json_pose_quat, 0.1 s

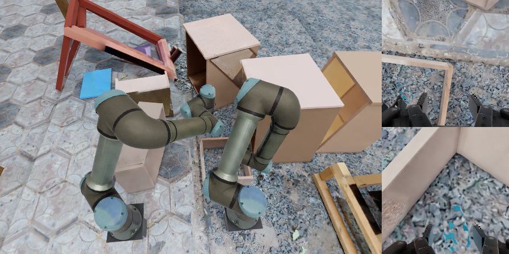R 326 -294 65, -12 19 -97, 81 59 1, 60. L 499 -165 297, 3 -3 -100, 100 9 3, 62. Camera -185 -31 1308, 56 -3 -83, -8 -100 -1
{"right": {"position": [0.326, -0.294, 0.065], "rotation": [0.100, -0.451, -0.885, -0.059], "gripper": 0.060}, "left": {"position": [0.499, -0.165, 0.297], "rotation": [0.022, 0.675, 0.738, 0.000], "gripper": 0.062}}

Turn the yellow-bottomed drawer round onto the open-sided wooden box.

{"right": {"position": [0.300, -0.298, 0.127], "rotation": [0.108, -0.566, -0.813, -0.089]}, "left": {"position": [0.508, -0.204, 0.246], "rotation": [0.003, 0.714, 0.700, 0.000], "gripper": 0.061}}
